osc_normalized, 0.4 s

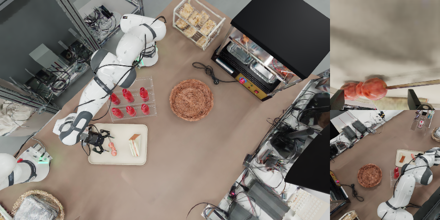R 249 -625 27, 73 27 -63, -41 91 -9, 84. Camera 525 -410 1214, -14 16 -98, 75 67 0

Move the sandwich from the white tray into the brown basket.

[-0.114, -0.027, 0.261, -0.039, 0.013, 0.062, -1.00]
